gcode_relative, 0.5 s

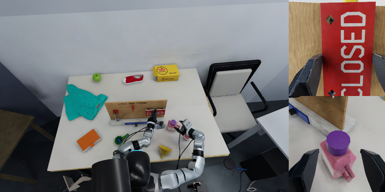R 353 -271 123, 67 61 -42, 68 -74 1, 56. L 426 -119 171, 92 -36 -14, -16 -2 -99, 63. Camera -82 -23 1177, 55 -2 -84, -5 -100 -1

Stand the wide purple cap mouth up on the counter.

T1 G91 G1 X11.9 Y12.1 Z-7.4 A0.5 B0.5 C0.2 S55.2
T2 G91 G1 X-0.2 Y-0.1 Z-0.3 A0.0 B0.0 C0.0 S52.2
